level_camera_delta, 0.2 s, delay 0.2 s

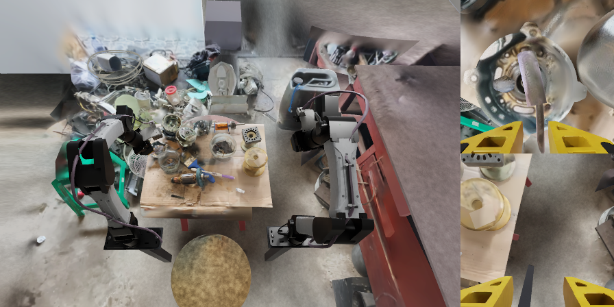R 260 700 446, -9 91 40, 97 -1 25, 31. L -331 919 548, 31 94 16, 51 -2 -86, 15. Camera 988, 2 87 50, 100 -2 0

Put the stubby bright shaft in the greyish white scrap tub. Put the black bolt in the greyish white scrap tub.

R457534482493474493499 L501430498505501500499
